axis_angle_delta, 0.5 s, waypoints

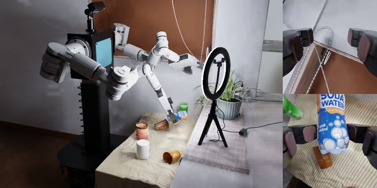R 532 109 104, 29 45 -85, 44 -85 -30, 47. L 623 392 372, 36 82 -44, -91 21 -36, 102. Camera 935 -1682 943, -32 88 -34, 94 34 0

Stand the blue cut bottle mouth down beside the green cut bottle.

right position: 1.5 10.0 2.2; rotation: 0.44 0.62 -0.65 59.6; gripper: 3.0
left position: 0.0 0.0 0.0; gripper: 10.1
